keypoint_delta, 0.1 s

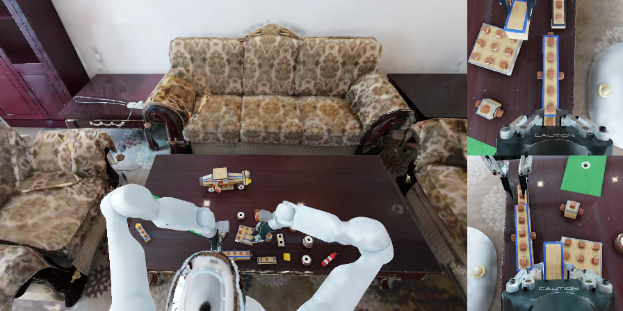R 63 1156 551, -49 87 5, 11 1 99, 31. L -91 1166 498, 19 98 -1, 1 -1 -100, 19. Camera 1262, -2 71 70, 100 3 0

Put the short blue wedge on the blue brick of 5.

R492510484500496520489496459 L500500500499500495499500504
